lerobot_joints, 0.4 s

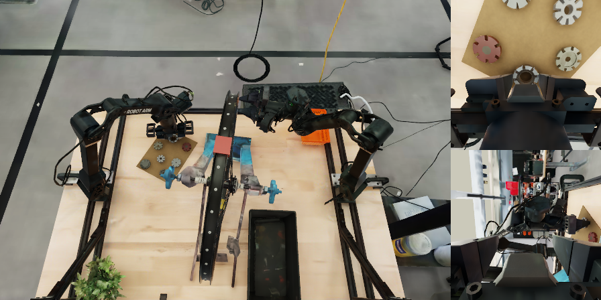R joints -47 103 44 61 -39 -89, 264 -65 217, 14 99 1, 1 1 -100, 67. L joints 45 114 71 -47 -2 -51, 238 205 14, 1 0 -100, -8 100 0, 39. Camera -290 -5 1033, 42 0 -91, 0 -100 1
{"right_j1.pos": -46.6, "right_j2.pos": 103.1, "right_j3.pos": 44.2, "right_j4.pos": 61.4, "right_j5.pos": -38.6, "right_j6.pos": -88.7, "right_grip.pos": 84, "left_j1.pos": 45.4, "left_j2.pos": 114.2, "left_j3.pos": 71.3, "left_j4.pos": -47.1, "left_j5.pos": -1.6, "left_j6.pos": -50.7, "left_grip.pos": 49}

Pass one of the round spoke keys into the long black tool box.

{"right_j1.pos": -46.6, "right_j2.pos": 103.1, "right_j3.pos": 44.2, "right_j4.pos": 61.4, "right_j5.pos": -38.6, "right_j6.pos": -88.7, "right_grip.pos": 82, "left_j1.pos": 45.2, "left_j2.pos": 112.1, "left_j3.pos": 73.0, "left_j4.pos": -50.0, "left_j5.pos": -1.5, "left_j6.pos": -50.2, "left_grip.pos": 0}
